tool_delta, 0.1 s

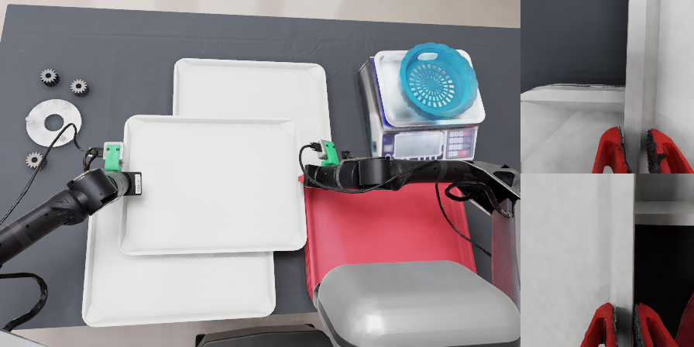R 226 904 246, -41 89 20, 91 41 3, 7. L -212 903 230, -2 94 34, 100 0 4, 10. Camera 1010, 12 95 28, 99 -13 0

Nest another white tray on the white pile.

R483494503500499499493 L483491498501499500490
